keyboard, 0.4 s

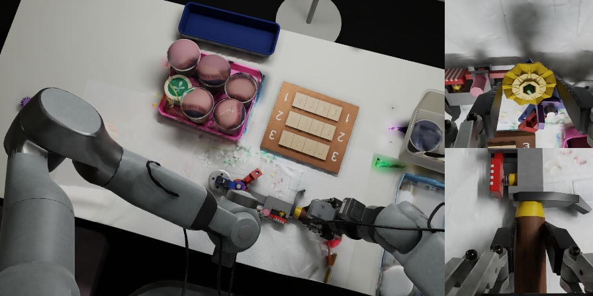R 193 1299 136, -46 87 19, 37 0 93, 28. L 45 1258 149, 10 96 24, -93 1 36, 53. Camera 1317, 0 97 22, 100 0 0

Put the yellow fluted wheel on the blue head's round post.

R> x28 L> f10 x41
